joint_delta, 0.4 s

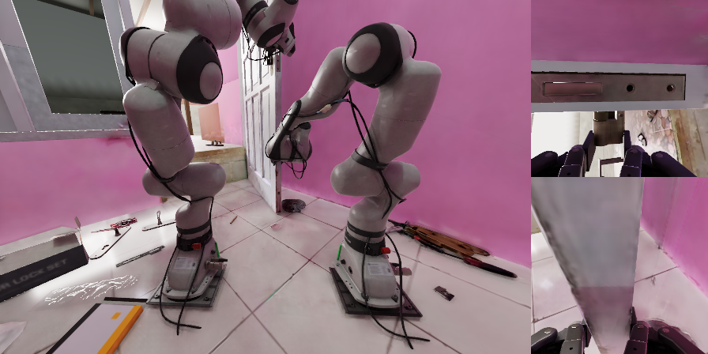R joints 4 -18 40 -158 36 195 -13, 463 -5 324, 73 30 -62, 37 -93 -1, 39. L joints 13 -38 -37 -102 35 130 34, 458 58 856, 94 28 -18, -17 -7 -98, 33. Camera -532 -1 537, 96 7 -28, 6 -100 -2

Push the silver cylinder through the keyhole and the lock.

R506489499490503498502461 L512511485515504494495467
